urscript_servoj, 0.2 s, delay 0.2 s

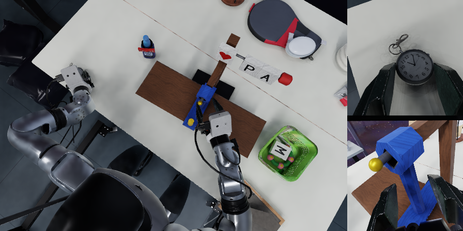R joints -41 -47 24 -23 53 32 6, 334 -9 189, 60 77 -19, 79 -61 1, 41. L joints 7 78 -31 -7 -97 -27 60, 205 428 22, 42 76 -49, 86 -51 -4, 40. Camera 137 -44 833, 18 13 -98, 59 -81 0
servoj([-0.7072, -0.8247, 0.4155, -0.4011, 0.9170, 0.5616, 0.1041]) # right
rq_move(128) # right
servoj([0.1159, 1.3566, -0.5379, -0.1202, -1.6866, -0.4657, 1.0409]) # left
rq_move(130) # left

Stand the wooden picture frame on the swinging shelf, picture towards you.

servoj([-0.2002, -1.1275, 0.1939, -0.8202, 0.8797, 0.4956, -0.0673]) # right
rq_move(125) # right
servoj([0.1058, 1.5488, -0.5040, -0.4145, -1.5771, -0.3680, 1.0533]) # left
rq_move(255) # left
